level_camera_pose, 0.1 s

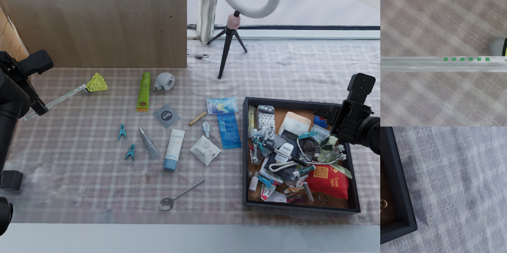R 468 809 420, 19 83 52, 94 0 -34, 50. L -457 783 423, -8 99 11, 59 13 -80, 11. Camera 863, 1 91 42, 100 -2 0
R617702355519583552594500466050 L386696356492599511559513420011

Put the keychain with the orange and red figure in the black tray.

R617705355519583553594500466008 L386696356492599511559513420000
